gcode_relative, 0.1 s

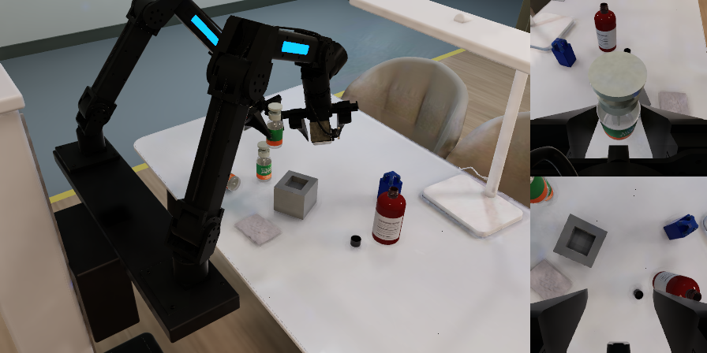R 435 -91 271, 28 11 -96, 77 -62 15, 64. L 434 92 198, 16 -77 -62, -98 -20 0, 44. Camera -269 -857 871, 47 67 -57, 82 -58 0

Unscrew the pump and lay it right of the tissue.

T1 G91 G1 X0.0 Y0.0 Z0.0 A0.0 B0.0 C0.0 S62.3
T2 G91 G1 X0.1 Y-14.5 Z0.4 A-0.1 B-0.1 C-0.7 S30.4
